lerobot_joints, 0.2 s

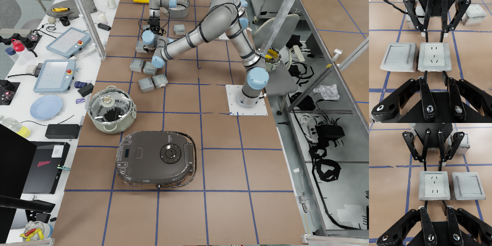R joints 87 -57 97 -130 -65 -92, 642 -158 36, 1 41 -91, 100 -3 0, 43. L joints -102 -132 -88 -43 56 77, 642 -46 33, -2 -57 -82, -100 2 1, 44. Camera 469 1124 1033, -4 -48 -87, -100 0 5
{"right_j1.pos": 87.4, "right_j2.pos": -57.2, "right_j3.pos": 97.0, "right_j4.pos": -130.4, "right_j5.pos": -64.8, "right_j6.pos": -91.7, "right_grip.pos": 49, "left_j1.pos": -101.7, "left_j2.pos": -132.1, "left_j3.pos": -88.0, "left_j4.pos": -42.6, "left_j5.pos": 56.2, "left_j6.pos": 77.1, "left_grip.pos": 50}

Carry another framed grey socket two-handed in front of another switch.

{"right_j1.pos": 87.7, "right_j2.pos": -56.6, "right_j3.pos": 96.7, "right_j4.pos": -130.8, "right_j5.pos": -64.7, "right_j6.pos": -91.4, "right_grip.pos": 50, "left_j1.pos": -101.6, "left_j2.pos": -132.6, "left_j3.pos": -87.6, "left_j4.pos": -42.3, "left_j5.pos": 56.0, "left_j6.pos": 77.3, "left_grip.pos": 50}
